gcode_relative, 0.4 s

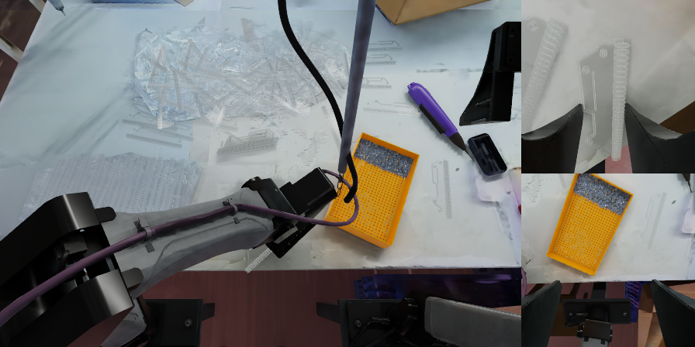R 267 -294 320, 48 1 -88, -1 -100 -1, 87. L 165 -4 16, 15 -17 -97, -75 -66 0, 39. Camera 49 23 622, 40 0 -92, 0 -100 0

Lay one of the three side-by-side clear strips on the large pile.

T2 G91 G1 X0.8 Y-0.7 Z12.7 A-0.2 B-0.1 C0.0 S26.9
